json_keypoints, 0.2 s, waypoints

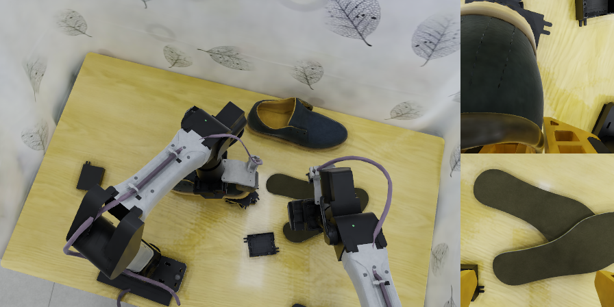R 240 -111 118, 29 14 -95, 44 -90 0, 87. L 206 117 112, -22 -18 -96, -93 -26 27, 6. Camera 29 23 1051, 27 9 -96, 32 -95 0
{"right": {"points": [204.7, -128.0, 231.3, 216.2, -62.7, 117.8, 263.7, -159.0, 118.0]}, "left": {"points": [232.9, 138.4, 227.2, 194.1, 113.9, 115.5, 217.8, 120.5, 108.8]}}

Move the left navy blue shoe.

{"right": {"points": [204.9, -127.9, 231.3, 216.2, -62.3, 117.8, 264.0, -159.0, 118.0]}, "left": {"points": [233.7, 138.1, 222.9, 196.8, 114.7, 110.7, 215.3, 120.0, 105.3]}}
